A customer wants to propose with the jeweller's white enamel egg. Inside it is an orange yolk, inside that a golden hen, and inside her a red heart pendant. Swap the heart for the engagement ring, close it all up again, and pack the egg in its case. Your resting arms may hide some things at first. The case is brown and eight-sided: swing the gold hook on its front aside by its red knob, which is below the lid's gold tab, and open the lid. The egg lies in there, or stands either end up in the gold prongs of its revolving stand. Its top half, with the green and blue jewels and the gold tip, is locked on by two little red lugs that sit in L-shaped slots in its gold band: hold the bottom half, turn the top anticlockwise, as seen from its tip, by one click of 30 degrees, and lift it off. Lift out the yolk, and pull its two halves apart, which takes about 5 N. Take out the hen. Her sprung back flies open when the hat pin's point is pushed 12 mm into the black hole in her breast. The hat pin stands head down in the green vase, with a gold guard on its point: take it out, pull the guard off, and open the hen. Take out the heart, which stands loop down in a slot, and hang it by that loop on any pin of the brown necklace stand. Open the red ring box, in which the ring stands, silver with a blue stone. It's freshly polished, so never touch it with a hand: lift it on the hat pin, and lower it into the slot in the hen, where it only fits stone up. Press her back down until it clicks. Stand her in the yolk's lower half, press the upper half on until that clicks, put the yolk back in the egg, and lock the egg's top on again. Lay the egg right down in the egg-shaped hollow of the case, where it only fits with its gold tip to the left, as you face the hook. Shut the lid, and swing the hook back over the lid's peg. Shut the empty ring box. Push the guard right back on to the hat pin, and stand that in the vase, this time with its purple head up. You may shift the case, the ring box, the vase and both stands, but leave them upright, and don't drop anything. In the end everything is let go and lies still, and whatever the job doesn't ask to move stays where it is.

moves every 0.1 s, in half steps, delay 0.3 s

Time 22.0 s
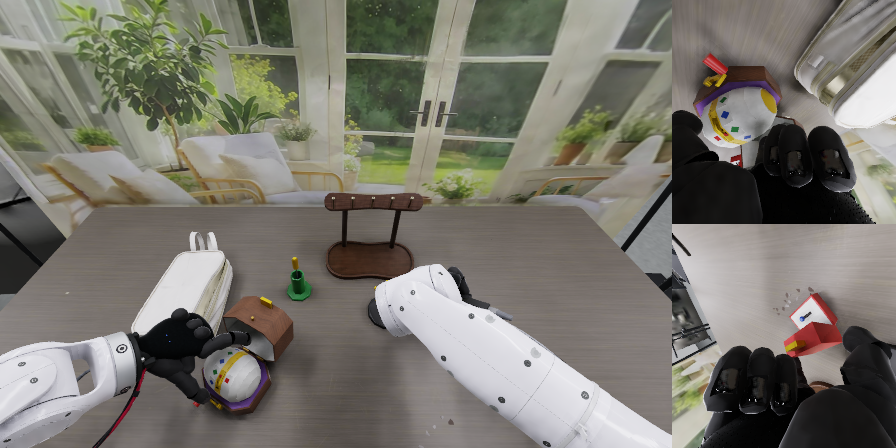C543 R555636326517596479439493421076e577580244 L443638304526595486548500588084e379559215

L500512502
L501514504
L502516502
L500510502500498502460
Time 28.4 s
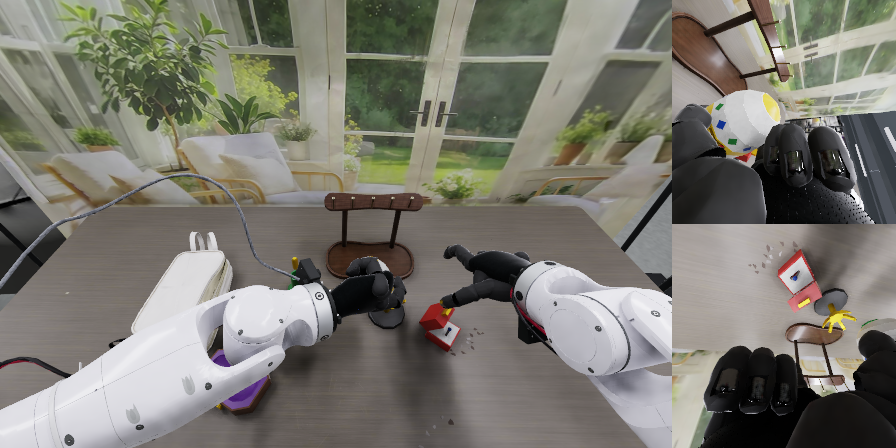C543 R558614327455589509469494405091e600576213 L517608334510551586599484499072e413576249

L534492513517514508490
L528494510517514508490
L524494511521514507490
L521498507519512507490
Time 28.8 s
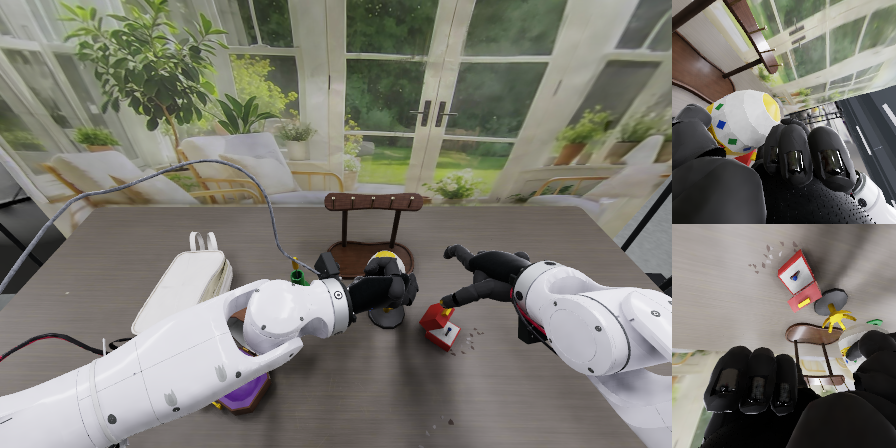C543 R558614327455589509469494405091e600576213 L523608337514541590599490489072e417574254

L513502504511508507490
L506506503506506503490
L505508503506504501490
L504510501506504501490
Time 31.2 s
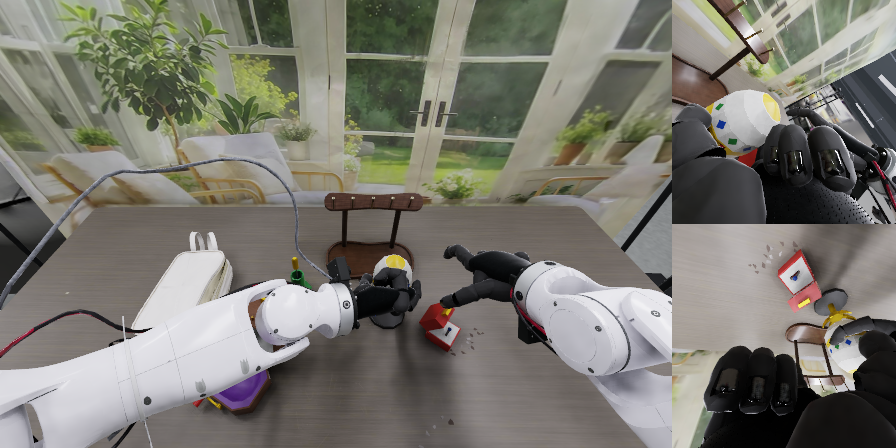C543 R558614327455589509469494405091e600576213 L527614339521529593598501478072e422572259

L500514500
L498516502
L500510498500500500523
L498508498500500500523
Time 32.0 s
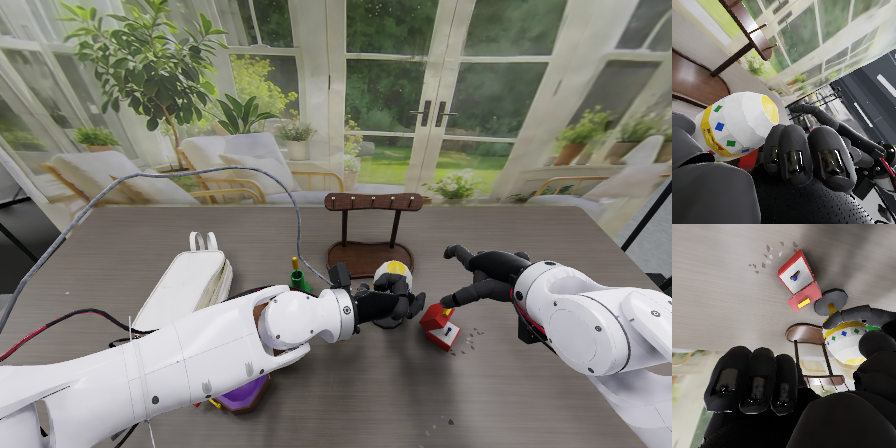C543 R558614327455589509469494405091e600576213 L527617339522529593597500477091e423571259

L500506498
L500506498
L500504498
hold
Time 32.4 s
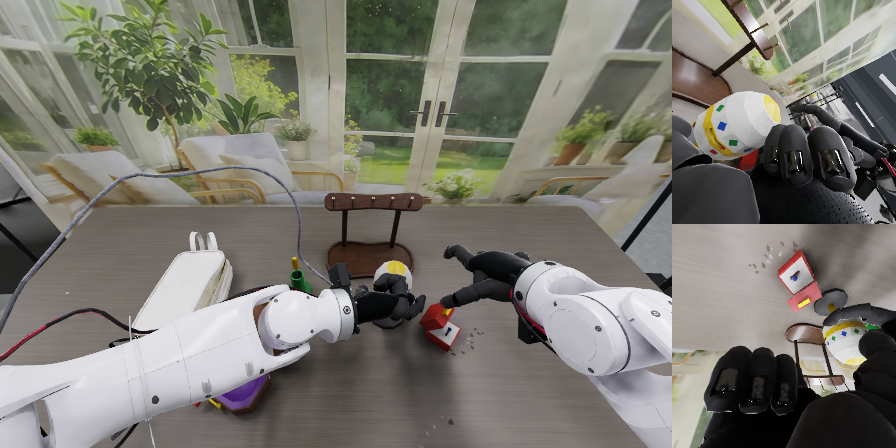C543 R558614327455589509469494405091e600576213 L527617339521529593597501477091e423571259

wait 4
L495486477
L490472455
L485462452497500494500
L483462462492500489500
L467456495485498482500
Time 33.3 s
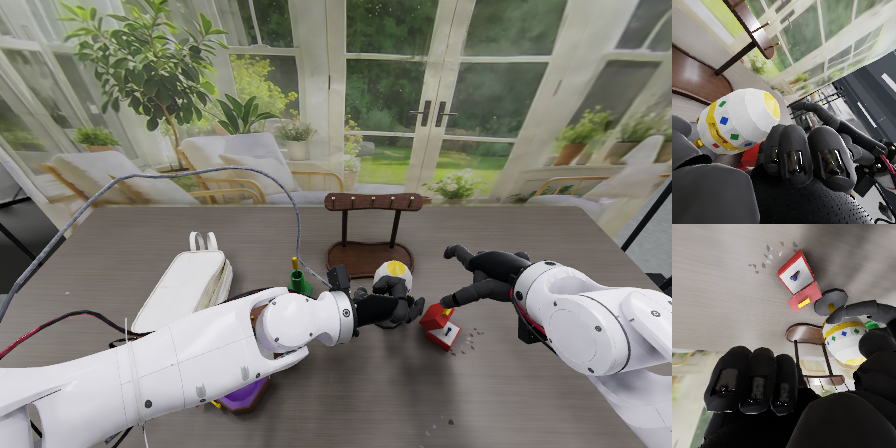C543 R558614327455589509469494405091e600576213 L526615334521530593598501478091e420571258

L455452523479498477500
L462462530485496482500
R473504512505498507500 L461462528490496485500
R447508526510494517500 L459460526485498482500
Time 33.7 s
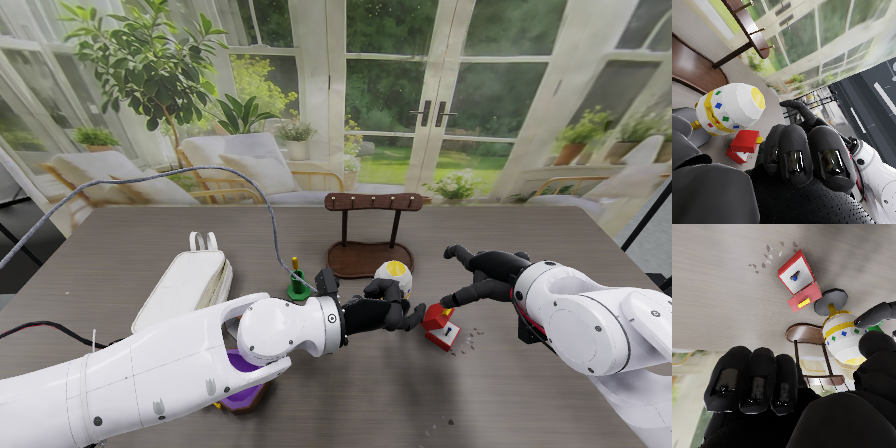C543 R558614327455589509469494405091e599576213 L521608331525538589597487479091e412570255

R437510525509492519500 L456458530485496482500
R439508527508494517500 L458460528485496480500
R436506531511494519500 L455462525485496480500
R437508527510494517500 L457468524485494482500
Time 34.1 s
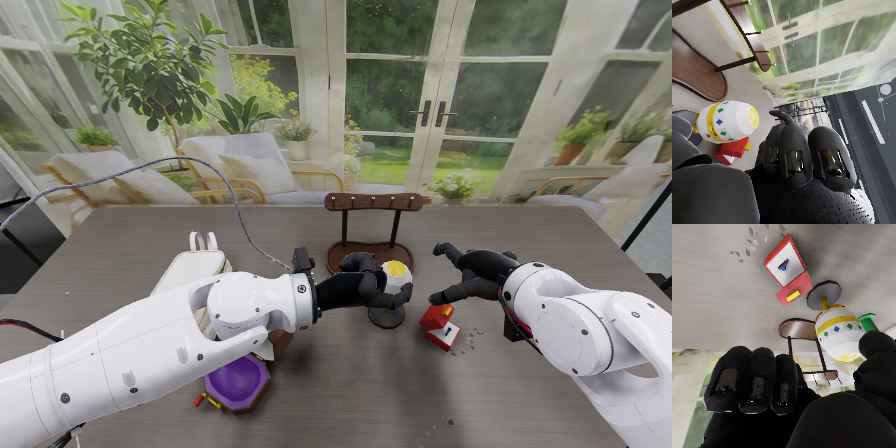C543 R550615330447584512473497404091e596579214 L513602336528545585595474483091e407568254

R466506515503496510500 L456466518483494478500
R489500506 L452464515478494473500
R501496504 L453466509476492471500
L460470502478492473500
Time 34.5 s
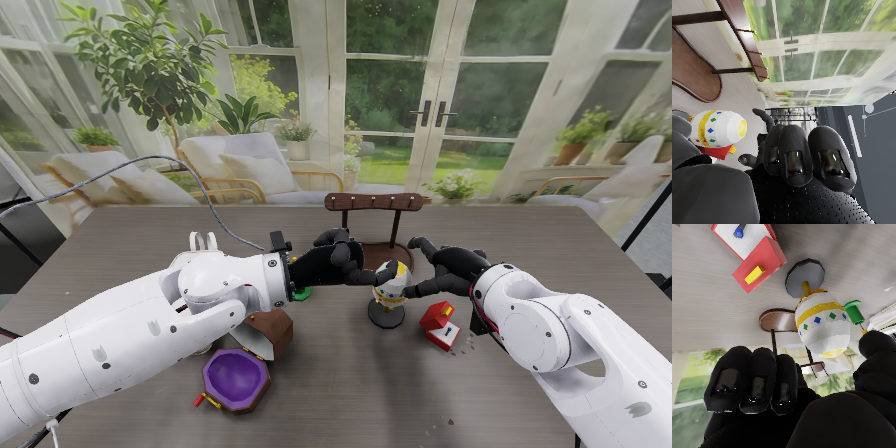C543 R540617335439578515477500403091e590583217 L506595339533551580590458489091e403567252

L468478488478492473500
L471484482476492471500
L480492475476492471500
L484494470476492473500
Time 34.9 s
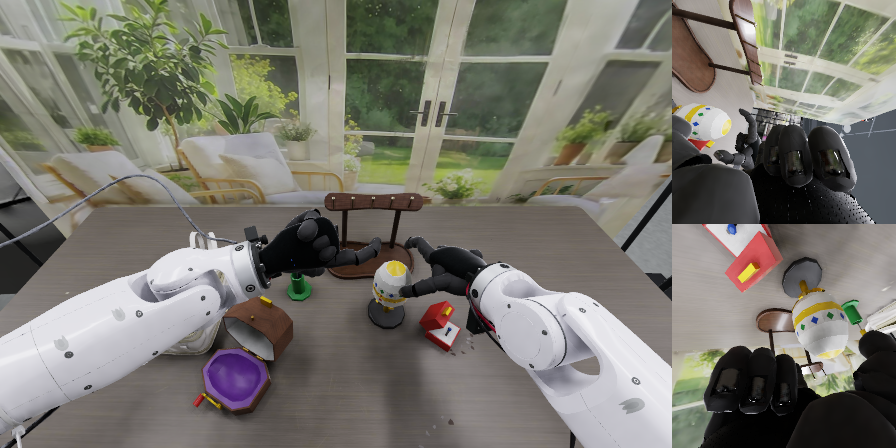C543 R540617335439578514477500403091e590583218 L497589339540556572580440503091e399567247

L489500463476490473500
L492502461476490471500
L500510456476490471500
L500512456476490473500
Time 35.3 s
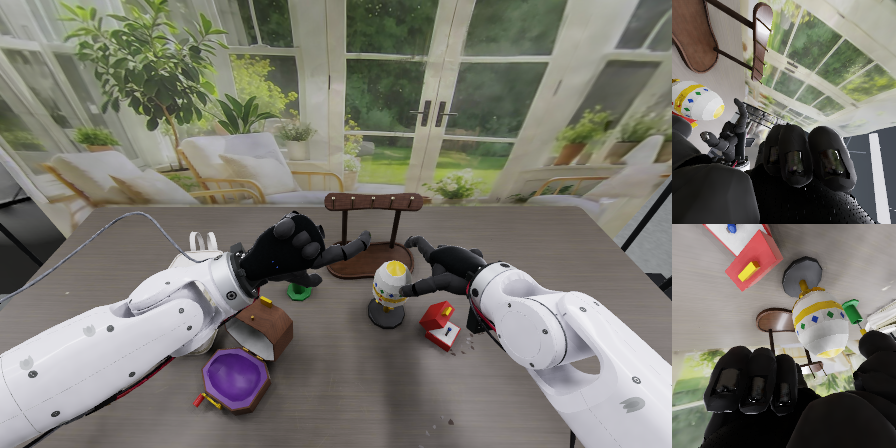C543 R540617335439578514477500403091e590583218 L494588333548560564565427519091e396569240

L505518453474490473500
L508520454474490473500
L512524456474490473500
L515524460474490473500
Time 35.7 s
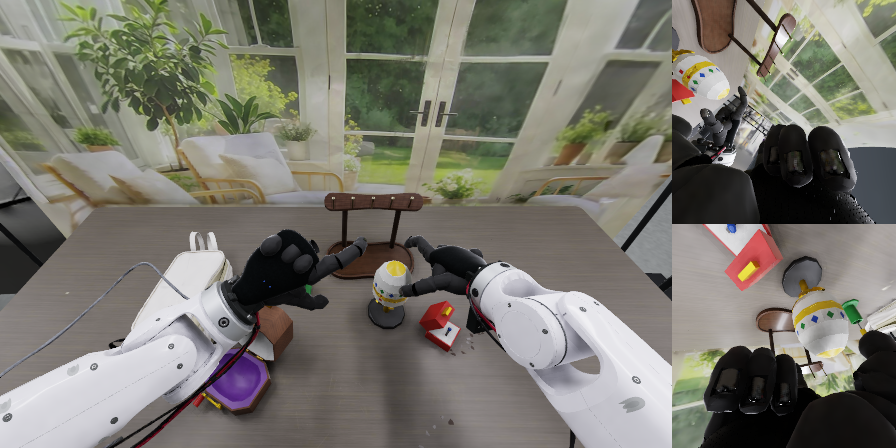C543 R540617335439578514477500403091e590583218 L494591325556560557548421537091e395573233

L517528463474490473500
L518530467474488473500
L520532473472488474500
L521534477472490474500
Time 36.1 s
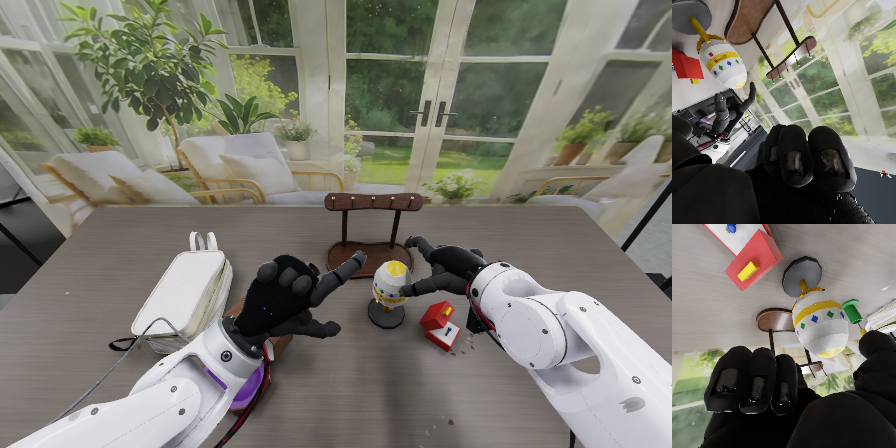C543 R540617335439578514477500403091e590583218 L497596316564559550530422555091e397577226

L520536487472490474500
L520542495472490474500
L521544505472490476500
L522546511472490476500
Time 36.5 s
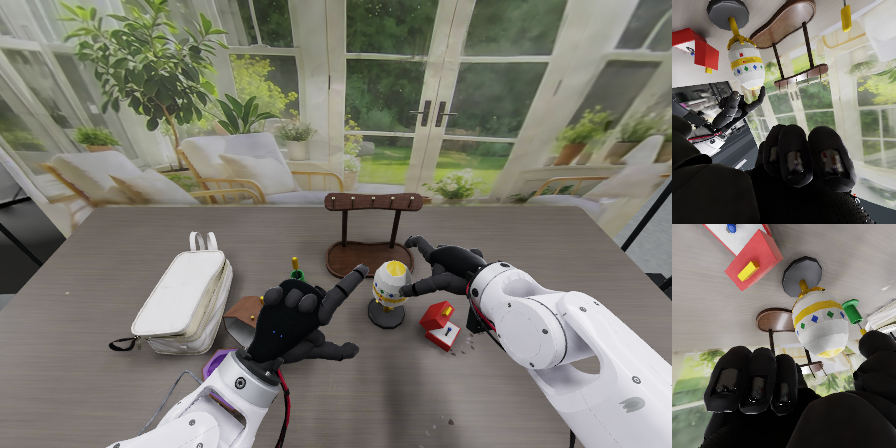C543 R540617335439578514477500403091e590583218 L501603312571556543511431572091e403583220

L521544519472490476500
L522546525472490476500
L521548535472490476500
L522550543470490476500
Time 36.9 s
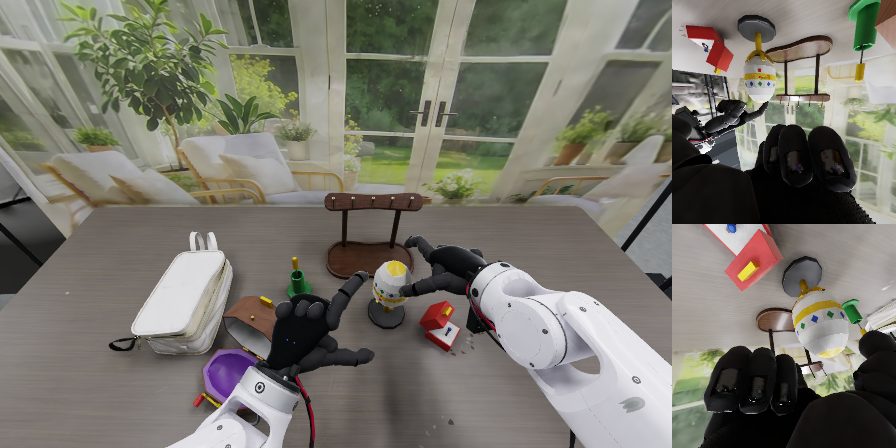C543 R540617335439578514477500403091e590583218 L506612313578550537495447584091e412588218

L519546552470492476500
L520542554475492477500
L510526539484494488500
L509522533486496490500
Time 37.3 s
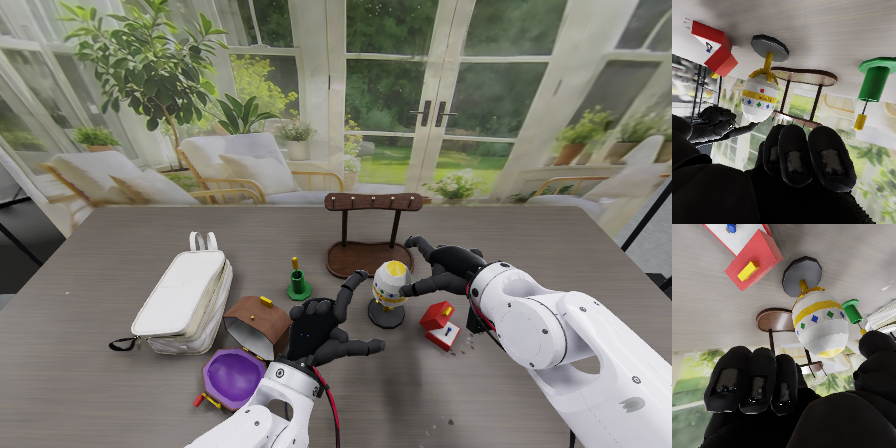C543 R540617335439578514477500403091e590583218 L511622320585542531482468593091e422592219

L507522533484496486500
L507522533484496488500
L506518529488496490500
L503514524491498491500
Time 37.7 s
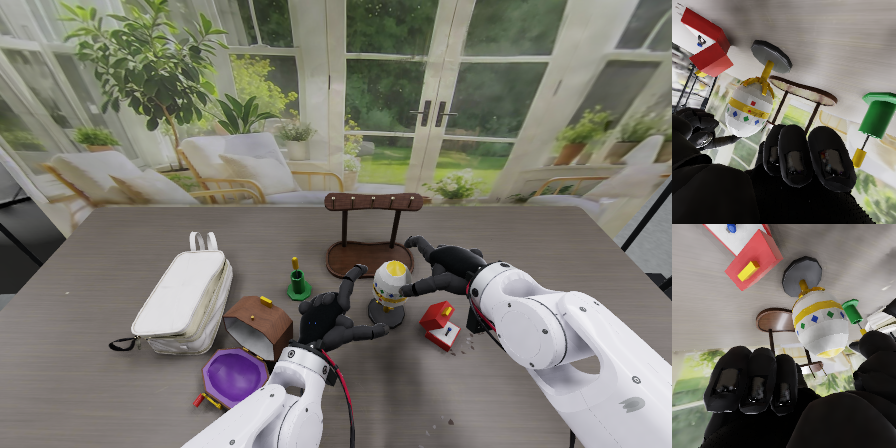C543 R540617335439578514477500403091e590583218 L514628327588537529477482595091e430593223

L503512520491498491500
L501508518491498491500
L502506516491498493500
L500508516491498493500
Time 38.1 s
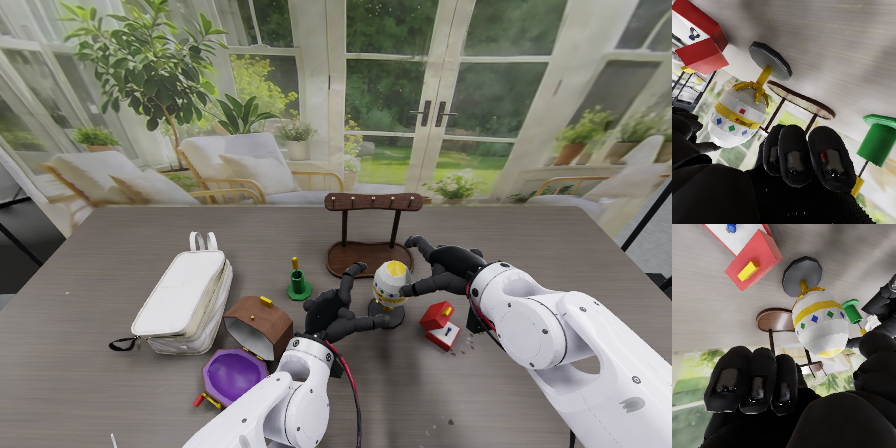C543 R540617335439578514477500403091e590583218 L515631331590533527474491596091e434593226

L502508516491498493500
L500506514493498495500
L499500508
L499498504
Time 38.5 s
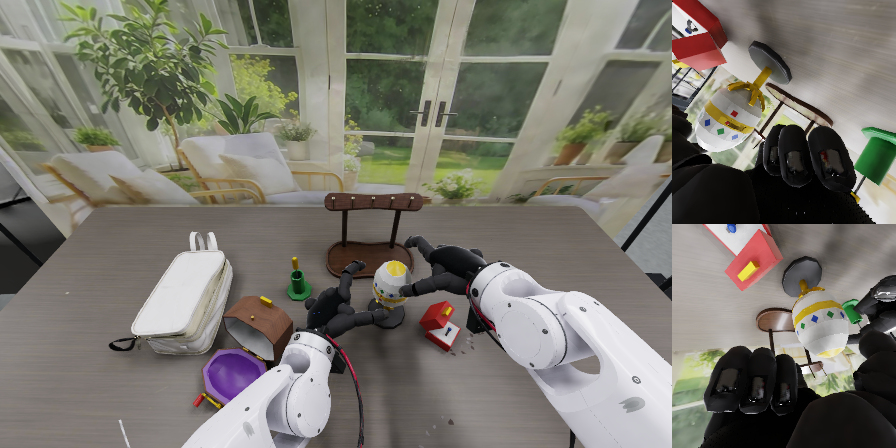C543 R540617335439578514477500403091e590583218 L515633333592530526473499596091e437593227

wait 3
R492508501 L517502508502498500500
R486518502 L534506511502496500500
R480522503 L542508510
R482520504 L536510509
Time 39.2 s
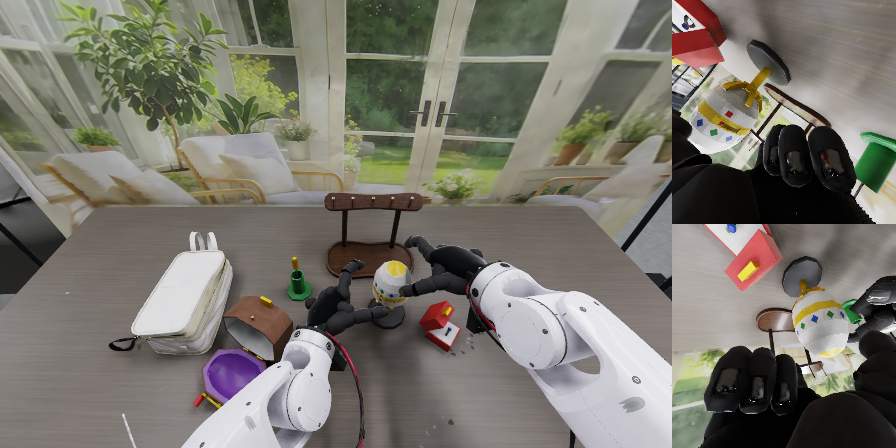C543 R539617335439578514477500403091e589583218 L516633335592529527472500596091e439593228

R488512504 L521508507
R490512503500500502500 L517506506
R488514504 L517506504
R488514502 L519506503
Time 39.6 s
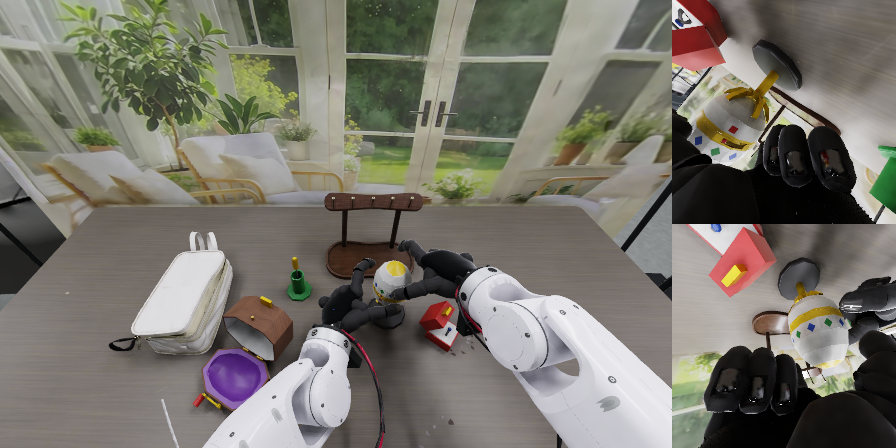C543 R536621336438577514477499403091e587584219 L523635337592529528471500596091e446592231

R492508501 L512504502
R492508501 L506502501
R490510501500498500500
R488512502
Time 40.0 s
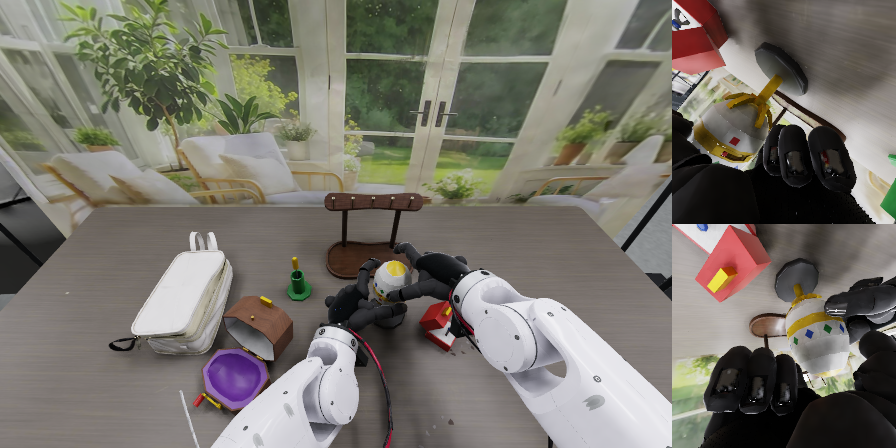C543 R535623336438577514477499403091e586585219 L526636337592529528471500596091e448591233

R490510503
R494506501502498500460 L500500500500500500460
R498502500502498500460 L500500500500500500460
R500502500500500500460 L500500500500500500460
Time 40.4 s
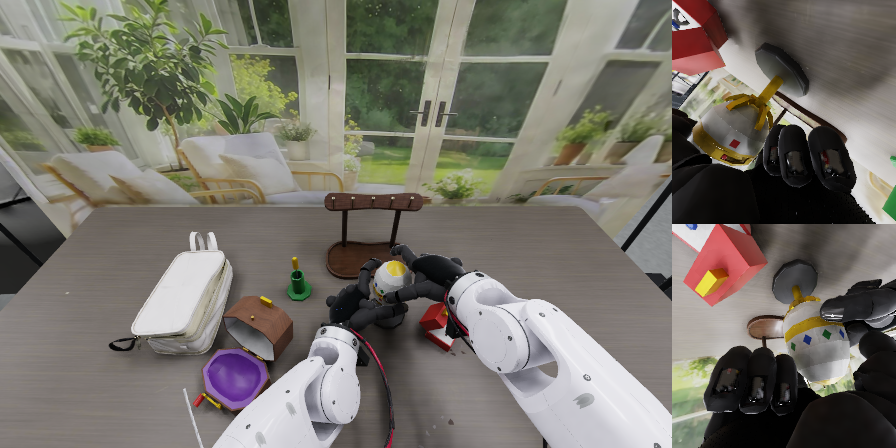C543 R533625337438577514478499403091e585586220 L526636337592529528471500596091e449591233

R500502498500500500460 L500502498500500500460
R500502498500500500460 L500502498500500500460
R502504498500500500460
R500502498
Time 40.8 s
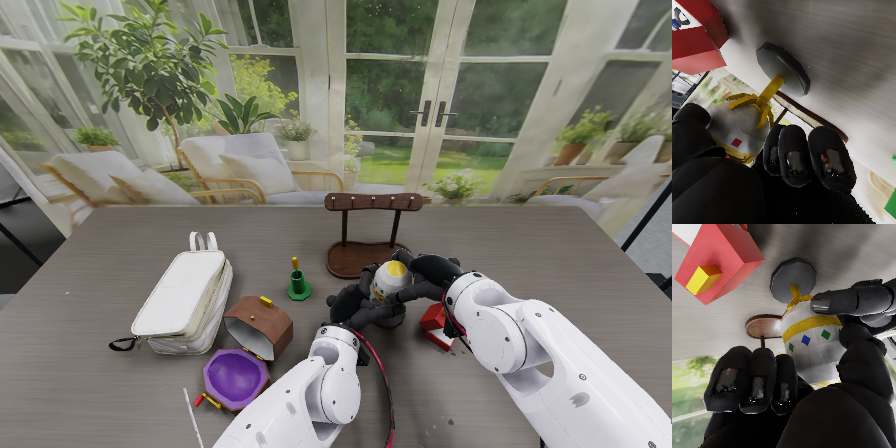C543 R533625337437577514478500402068e585586220 L526635338592529528471500596073e449591233

hold
hold
hold
R502502502498488500490 L498502500
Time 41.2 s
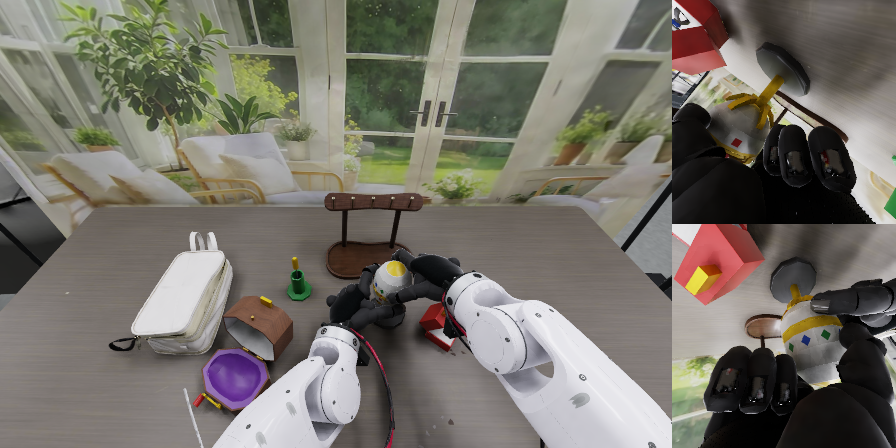C543 R533625337437576514478500402068e585585221 L526635337592529528471500596073e449591233

R503502504498474498490
R503502506500468498490 L498500498
R503502506500468498490 L496500499
R503502508500468498490
R503502508500468498490
R503502508500470498490
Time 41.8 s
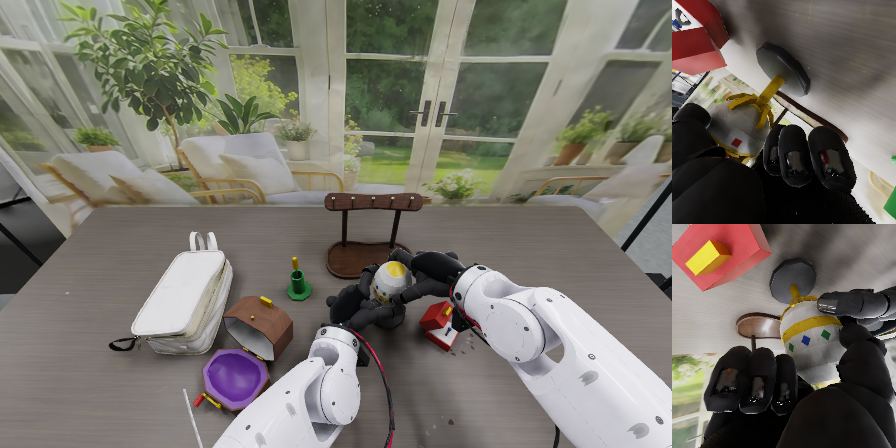C543 R533625337435576501499500400068e587583225 L526636337592528528471500596073e449591233

R503502508500470498490
R503502510500468498490
R501502510500468498490
R501502510499470496490
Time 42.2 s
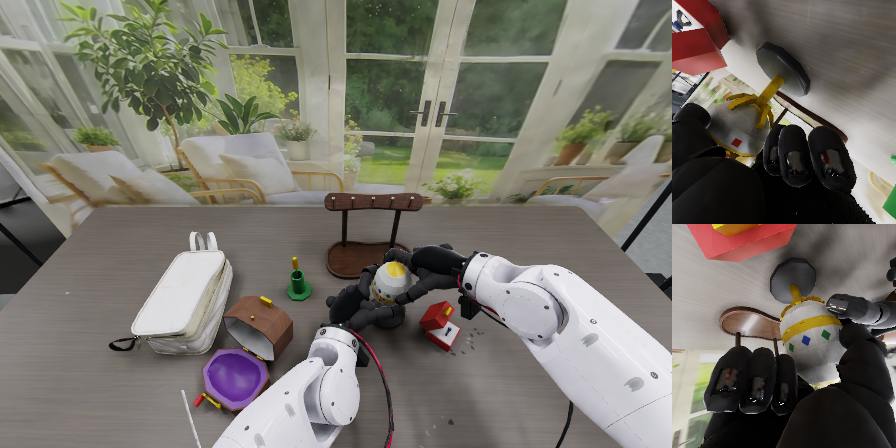C543 R533625338437577487521500402069e588579234 L526635337592528528471500596073e448591233

R501502510499470496490
R501502506500486498490
R502502502500504498490
R502502500500506498490e513496492
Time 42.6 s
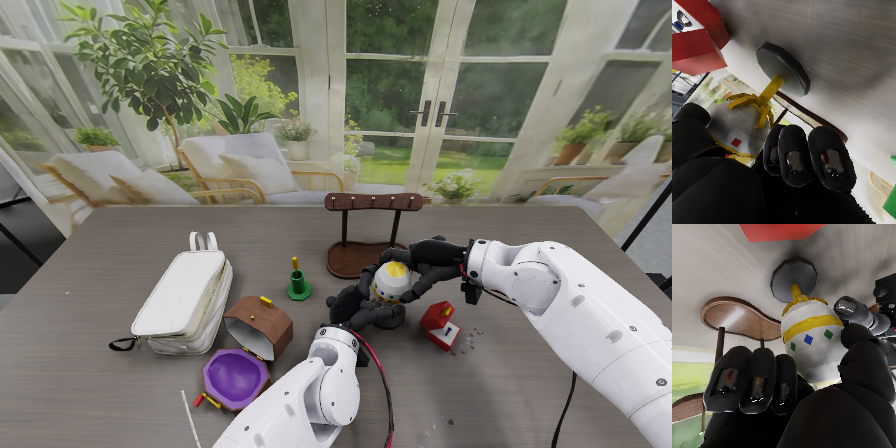C543 R532625340442577473543500410069e587575242 L526636337592529528471500596073e448591233

Re510494499
hold
hold
hold
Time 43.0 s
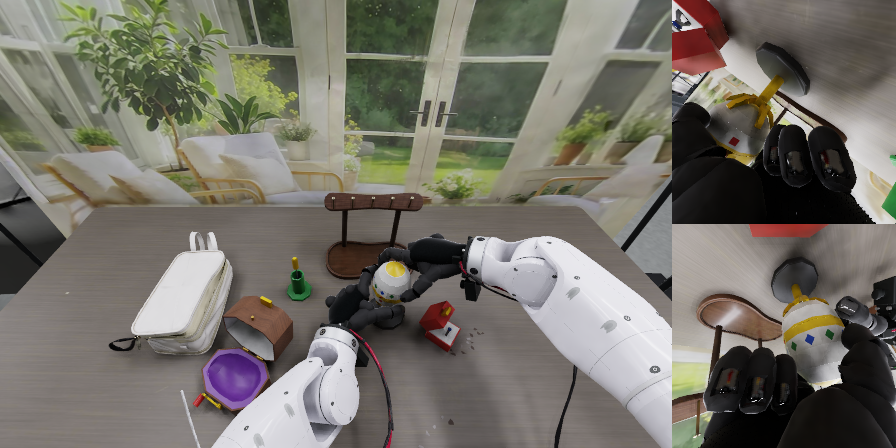C543 R532625340442577474541500409069e586574244 L525636337592529528471500596073e448591233

R502490500
R502478500
R502450500
R500426500
R500430502
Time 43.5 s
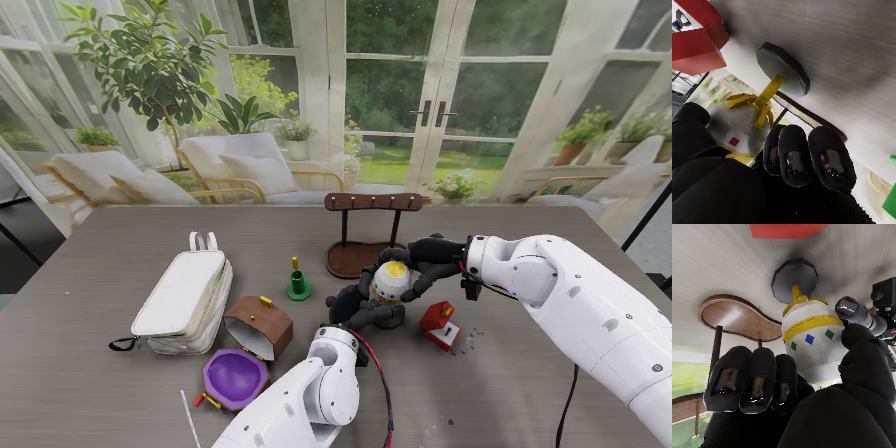C543 R533624339443578473541499409069e588573244 L526636337592529528471500596073e448591233

R508442511503508504490 L500500500500500500523
R515450518499516504490 L498500500500500500523
R539474521498522502490 L485492496500500500521
R558496522500524502490 L477484491
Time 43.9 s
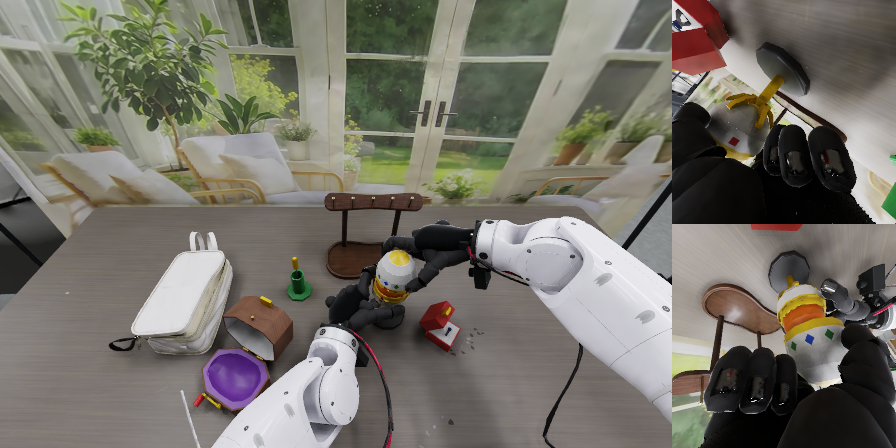C543 R533613339443577473540498408069e591571242 L525636337592529528471500596073e448591232

R561506520498524502490 L474482489
R559512516499524504490 L476484487
R561518516501524504490 L476482487
R566528513500524502490 L476482487
